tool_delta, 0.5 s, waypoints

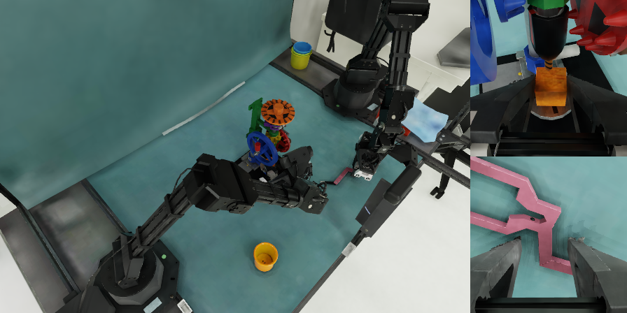R 373 812 561, -13 99 5, -32 0 -95, 37. L 105 756 539, -46 35 82, 87 2 48, 24. Camera 824, 0 80 60, 100 0 0

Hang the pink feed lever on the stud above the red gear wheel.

R500502496499500500463 L499500500500500500485
